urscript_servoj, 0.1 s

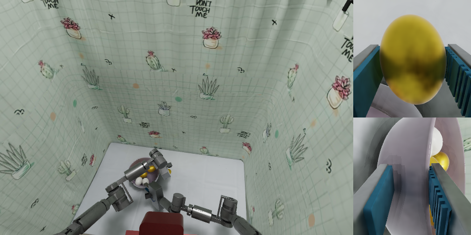R joints -47 106 11 -61 -5 36 -25, 428 171 61, 60 65 -46, 48 17 86, 25. L joints -148 -111 144 -42 -35 80 13, 520 51 88, 15 -18 -97, -90 -44 -5, 44. Camera -63 -39 1223, 69 3 -72, 6 -100 1
servoj([-0.8248, 1.8548, 0.1835, -1.0638, -0.0895, 0.6209, -0.4280]) # right
rq_move(169) # right
servoj([-2.5824, -1.9415, 2.5195, -0.7294, -0.6142, 1.3983, 0.2344]) # left
rq_move(104) # left

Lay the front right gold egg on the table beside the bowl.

rq_move(186) # right
servoj([-2.5683, -1.9506, 2.5241, -0.6926, -0.6054, 1.3653, 0.2488]) # left
rq_move(119) # left
